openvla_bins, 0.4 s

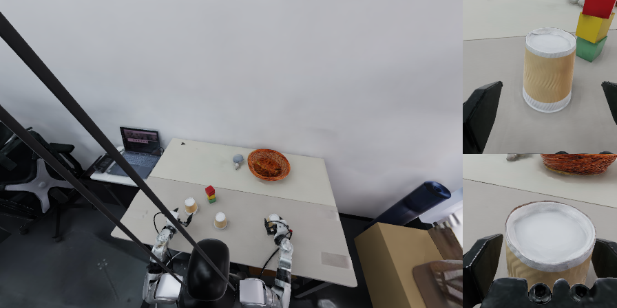R 218 349 962, -17 -50 85, 99 -10 13, 73. L -247 309 957, 34 -46 82, 93 27 -23, 82. Camera 980, 2 -70 -72

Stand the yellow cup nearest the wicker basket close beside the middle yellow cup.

128 128 128 127 128 128 197 128 128 128 128 128 128 255
